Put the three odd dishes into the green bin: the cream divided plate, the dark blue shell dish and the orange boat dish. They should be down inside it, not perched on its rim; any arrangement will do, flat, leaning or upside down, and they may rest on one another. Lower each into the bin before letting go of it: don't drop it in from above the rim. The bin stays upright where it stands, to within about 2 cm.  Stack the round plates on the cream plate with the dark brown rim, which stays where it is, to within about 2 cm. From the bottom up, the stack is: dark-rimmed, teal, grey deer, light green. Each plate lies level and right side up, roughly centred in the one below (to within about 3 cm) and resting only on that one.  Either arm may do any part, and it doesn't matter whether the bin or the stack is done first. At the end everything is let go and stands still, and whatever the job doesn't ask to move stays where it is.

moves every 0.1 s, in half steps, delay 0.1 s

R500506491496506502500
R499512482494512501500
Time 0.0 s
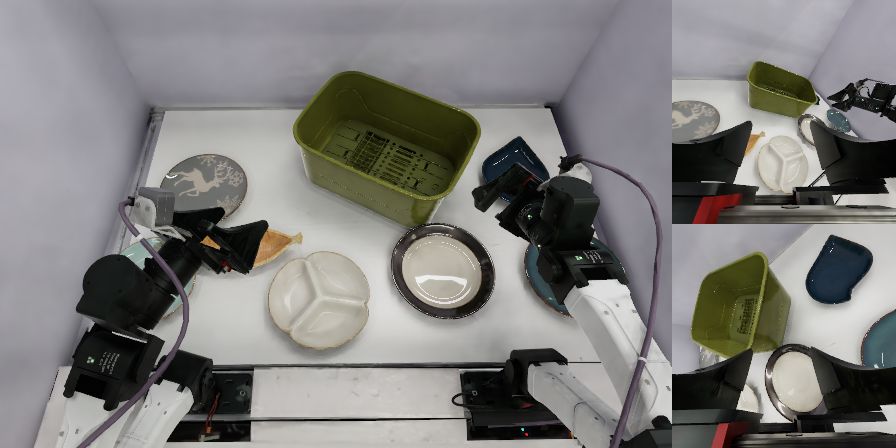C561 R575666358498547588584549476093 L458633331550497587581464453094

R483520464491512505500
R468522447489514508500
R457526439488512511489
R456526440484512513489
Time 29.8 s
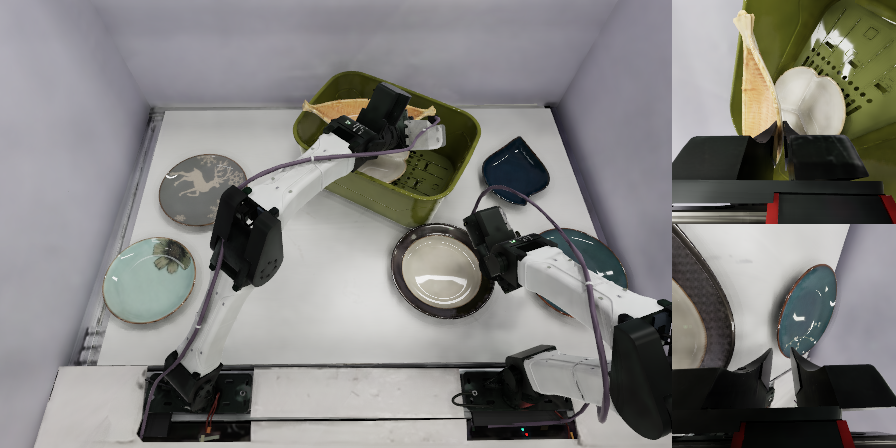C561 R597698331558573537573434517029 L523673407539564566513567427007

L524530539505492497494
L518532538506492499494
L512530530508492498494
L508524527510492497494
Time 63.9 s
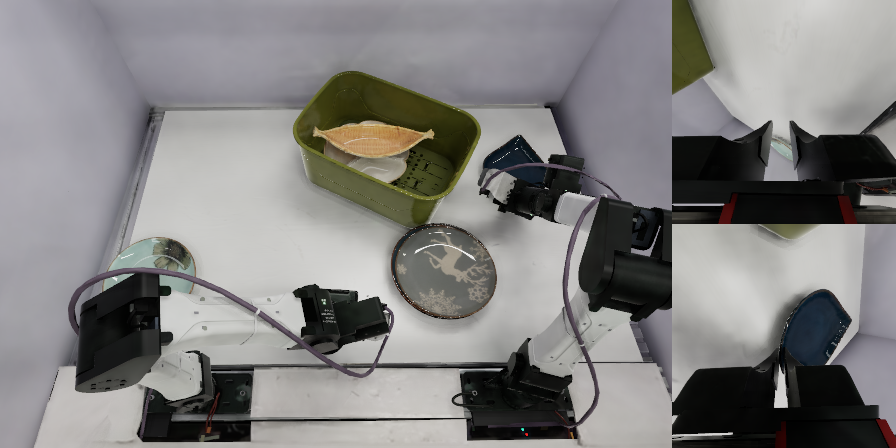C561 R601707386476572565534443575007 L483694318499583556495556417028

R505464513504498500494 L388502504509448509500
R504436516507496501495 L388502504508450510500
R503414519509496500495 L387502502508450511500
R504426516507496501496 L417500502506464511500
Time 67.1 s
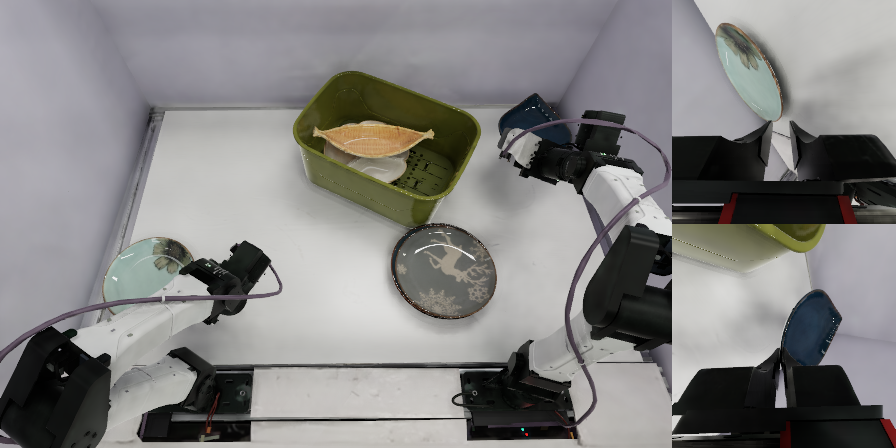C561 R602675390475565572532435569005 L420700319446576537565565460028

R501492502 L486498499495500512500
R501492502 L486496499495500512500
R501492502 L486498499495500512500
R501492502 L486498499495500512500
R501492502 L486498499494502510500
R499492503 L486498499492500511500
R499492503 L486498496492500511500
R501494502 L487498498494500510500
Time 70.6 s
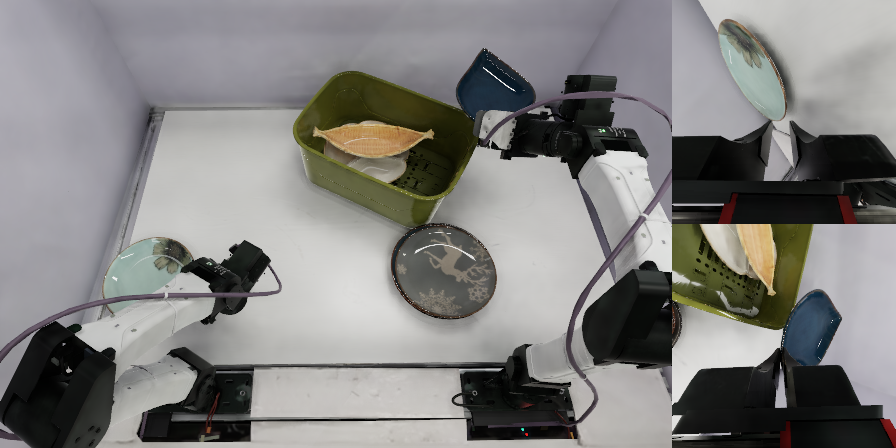C561 R574650388453557568508427568005 L418699319443574535562567459028

R402560496482468496496
R401566495479470495496
R404574491477470495496
R407578489474470494496
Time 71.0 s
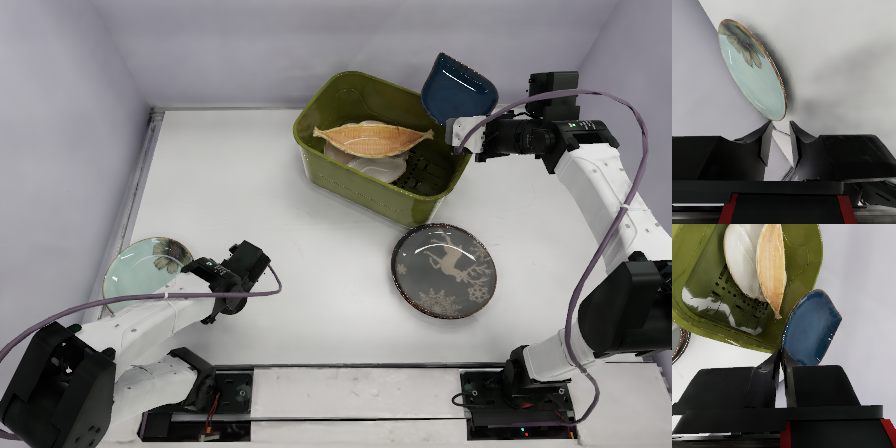C561 R560652389445559559496428569005 L418699319443574535561567459028

R412586489471470493496
R415590490467470493496
R416594496467472493496
R415596499467474493496
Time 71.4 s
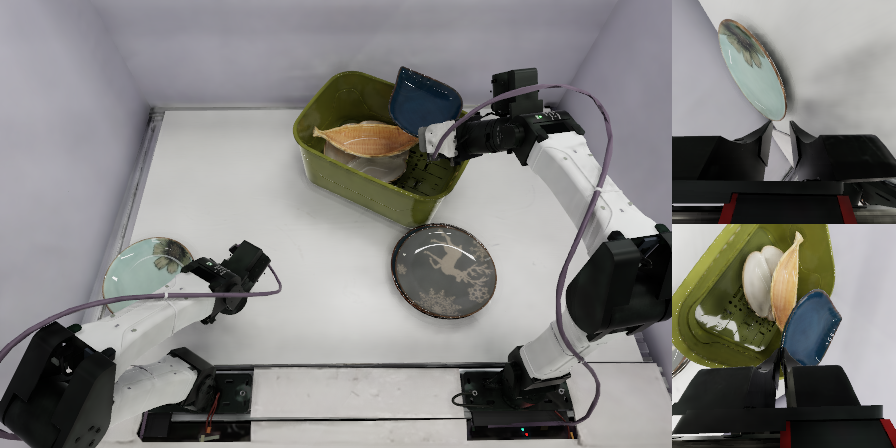C561 R547658390439564547484432572005 L418699319443574535561567458028

R420600507467478493496
R424600514469482494496
R431598524474488494496
R437600527479490495496
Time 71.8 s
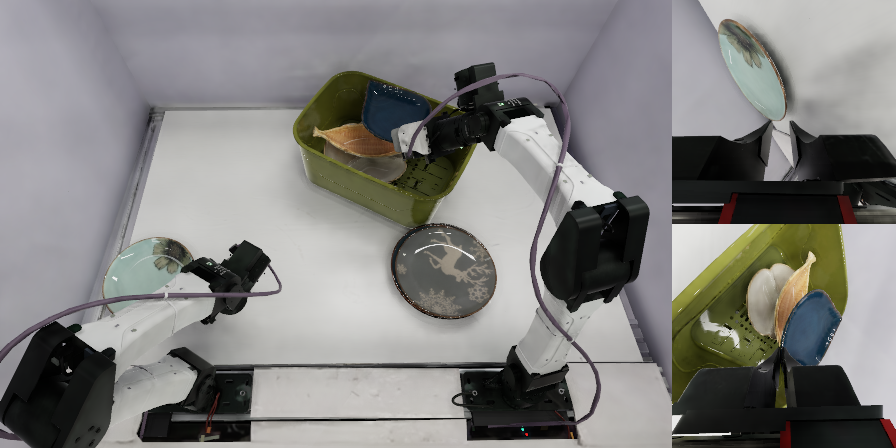C561 R535666395437568536475438574005 L418699319443574535561567458028

R452602517481492494496
R464606509484494495496
R480604493482498496496
R490602482481498494496
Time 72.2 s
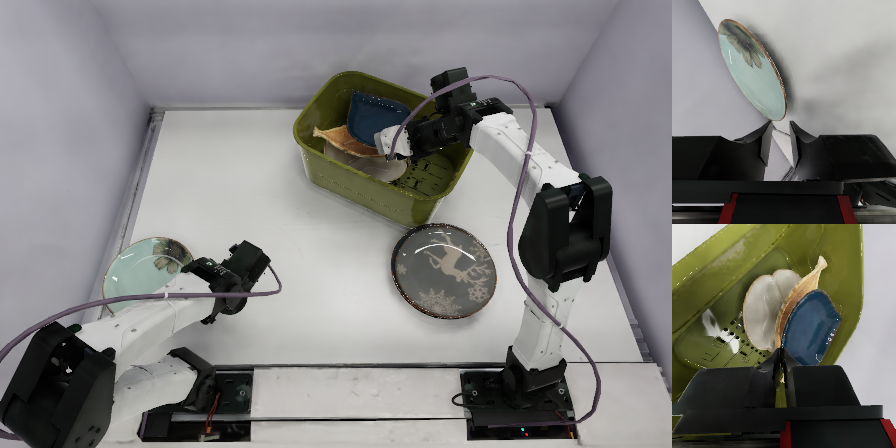C561 R529675400436570532472441576005 L418699319443574535561567458028

R498604467476500493496
R502612458469502490496
R505616454466502489508
R506618453466502489500
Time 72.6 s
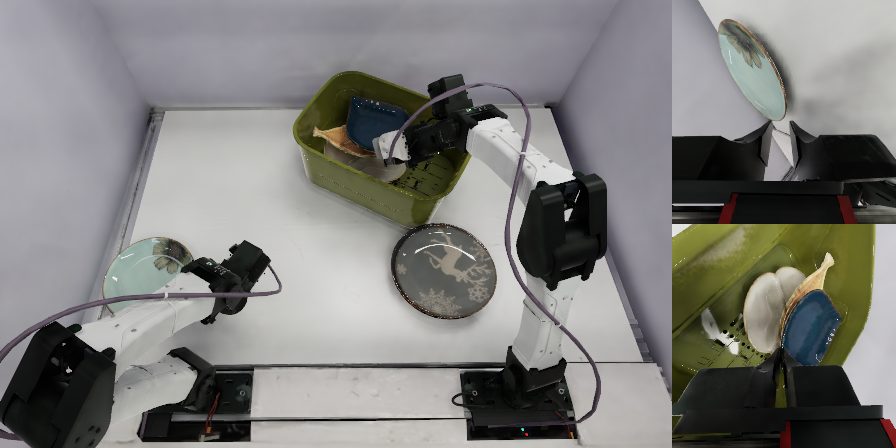C561 R529680400436571531472441576005 L418699319443574535561567458028

R506618453466502489514
R509620450466504487505
R510616444460504485511
R514614438457504485500
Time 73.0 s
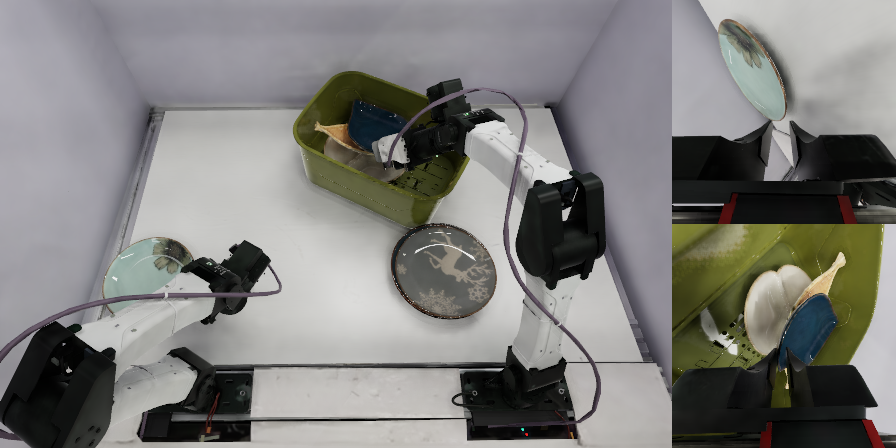C561 R529682400436570532472440575014 L418699319443574535561567458028

R515612432454504482512
R517612427451504481507
R523604412449504482505
R529594400448504480500
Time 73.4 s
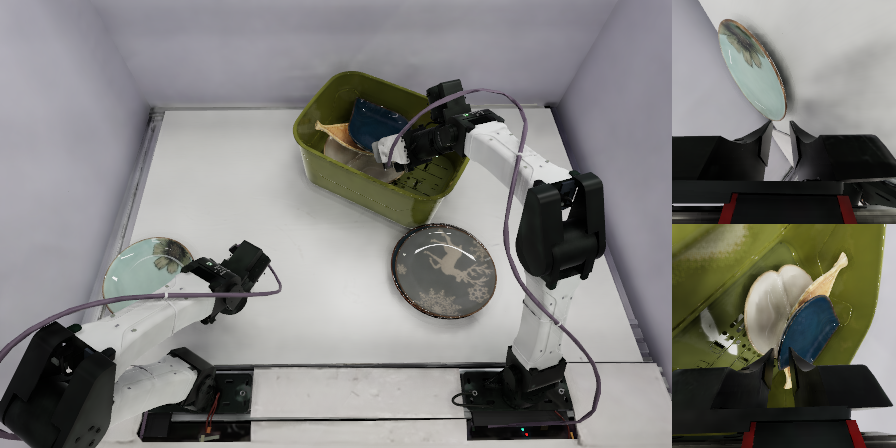C561 R529682400436570531472441576024 L418699319443574535561567458028

R533578393448504480500
R535562385449504482500
R535532389455504484500
R533512393457504485500
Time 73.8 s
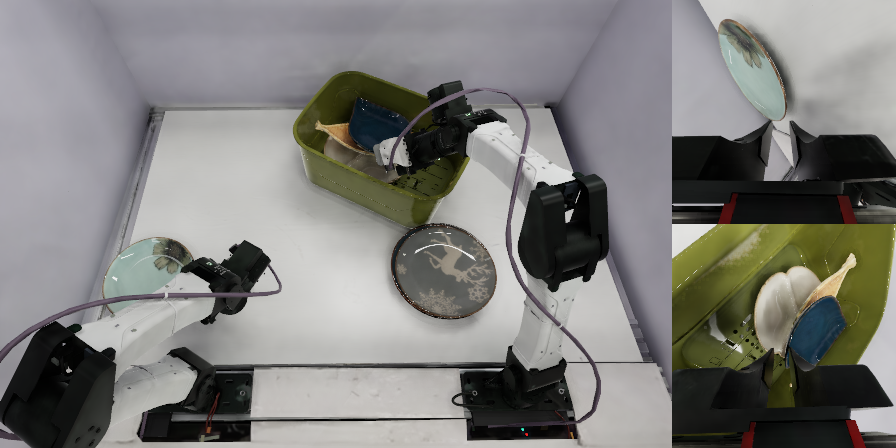C561 R530681396437572528471444578024 L418699319443574535561567458028

R530510404460504485500
R526512415461504487500
R518500438472502490500
R511486453478500494500
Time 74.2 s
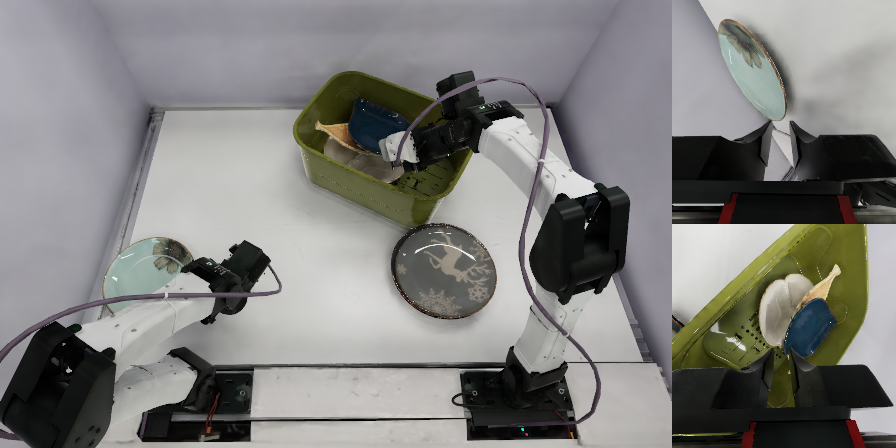C561 R532671391437572529471444578024 L418699319443574535561567458028

R507478467486498496500
R504476477489498497500
R507500476485500497500
R510522476479502495500
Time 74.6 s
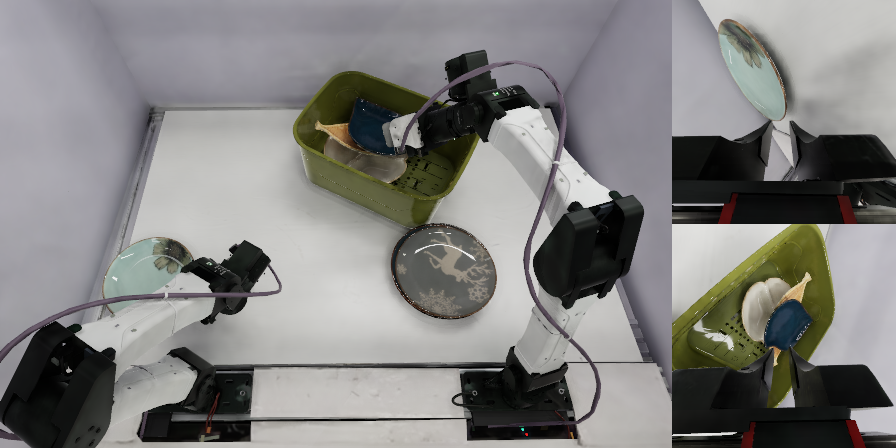C561 R531657394435567536471434570024 L418699319443574535561567458028

R512550468471504493500
R513564466468504492500
R514572463466504491500
R516574462466504491500
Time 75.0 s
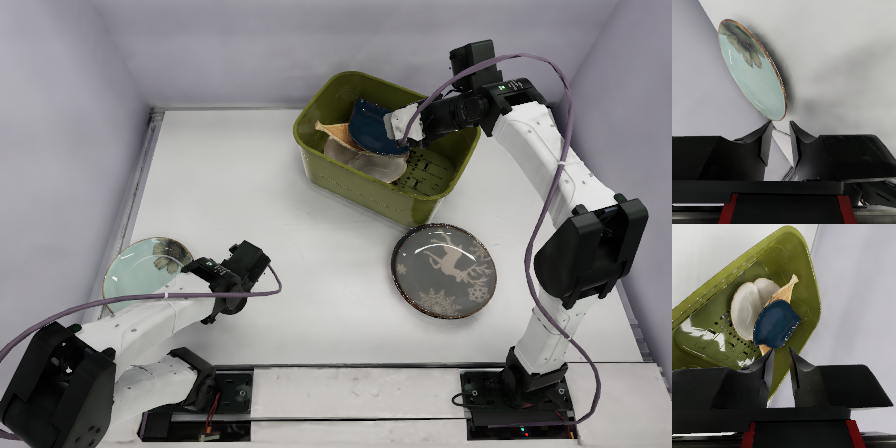C561 R530652396434564539472431566024 L418699319443574535561567458028

R516574462466504491500
R516574462466504491500
R514574463466504491500
R513576461466504491500
R514574463466504491500
R514574463466504491500
R514574463466504491500
R514574463466504491500
R514572463466504491500
R513570466468504492500
R512566468471504493500
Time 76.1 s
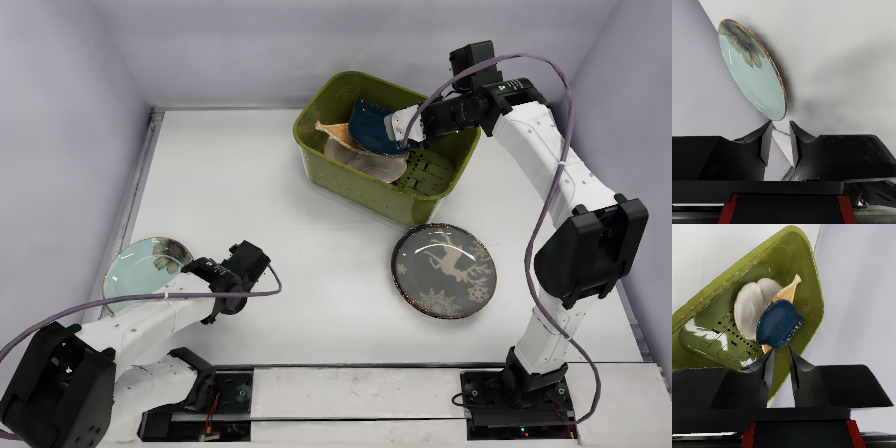C561 R531653395434565537471432568024 L418699319443574535561567458028

R511566471471504493500
R511566471471504493500
R511564471471504493500
R511564471471504493500
R510564472471504493500
R510564472471504493500
R510564472471504493500
R510564472473504492500
R510564472474504494500
R509560475474504494500
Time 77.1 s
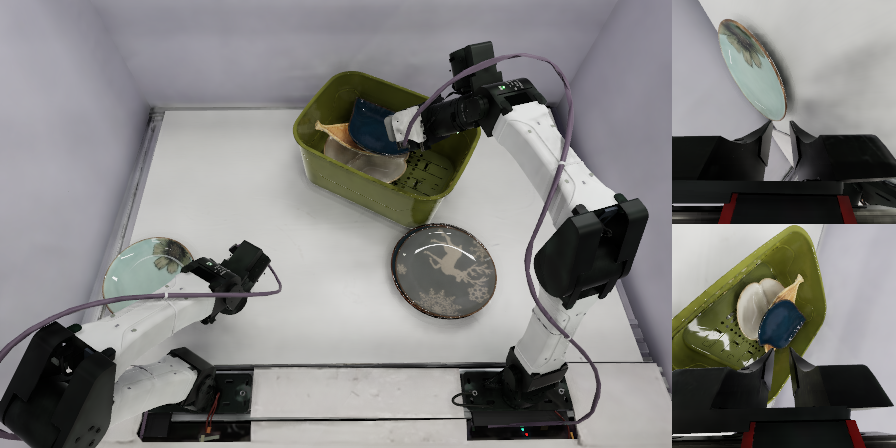C561 R531654394434566536471433569024 L418699319443574535561567458028

R509556475477504495500
R508550477477504495500
R507548480479504495500
R514542476476508493500 L502514508502502499500
R521536475475512491500 L506530515503506496500
R544522472476524490500 L496542523501508497500
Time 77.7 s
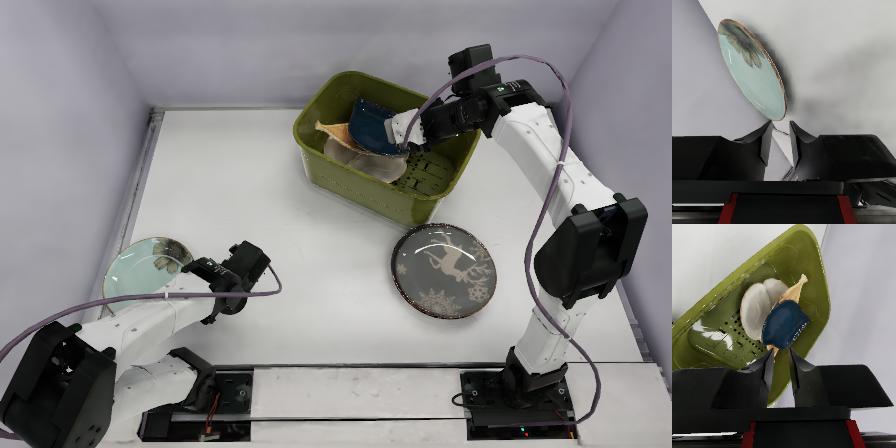C561 R531656393435567535471436571024 L418700319443574535561567458028

R568506474480536488500 L488548532502510495500
R590492469484542488507 L479542532502506495500
R603484459486544487507 L478536530502504492500
R605486450484544488509 L485526527502504492500
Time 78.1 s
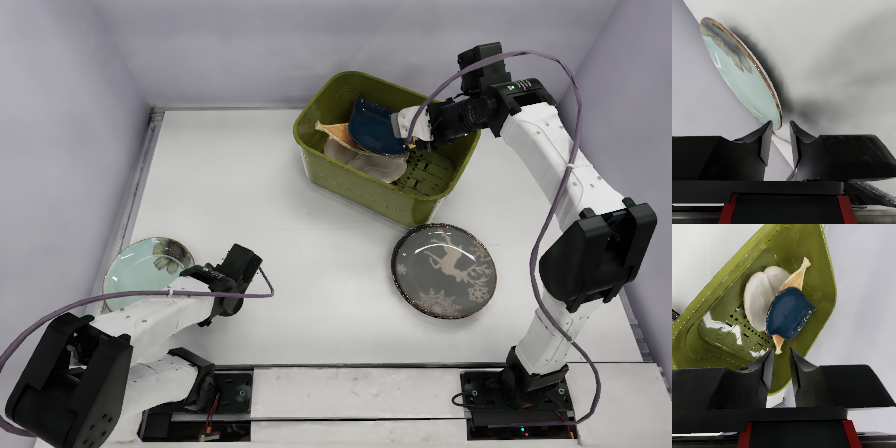C561 R538654392441570540479438576028 L414706320442574534560567455028

R602494449482544487505 L491520521502502492500
R600504450480544488507 L495516516503502494500
R598510451479544486500 L498514513503500494500
R597510452480542488507 L501514506503498494487
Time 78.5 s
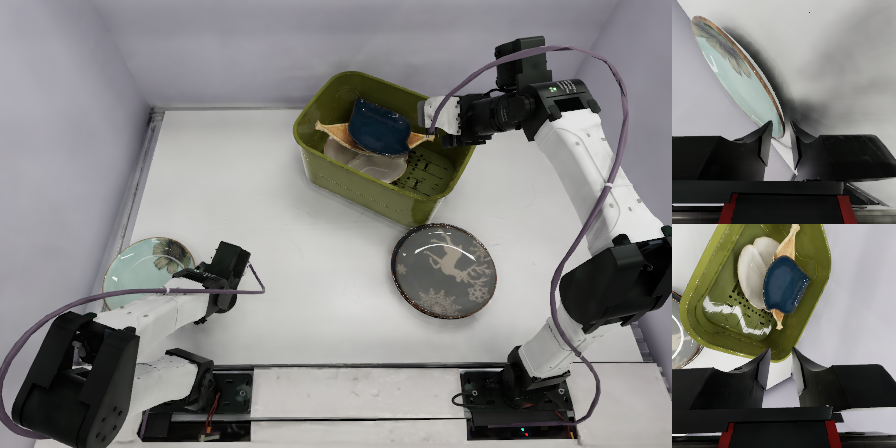C561 R552646388451570552492437578036 L411709321442575533560566455028

R593506454481542490500 L505514504504498495487
R583508457482538492500 L509516500504498495475
R575508461484536491500 L512514498504500495484
R560512465485528493500 L511506499505498497492
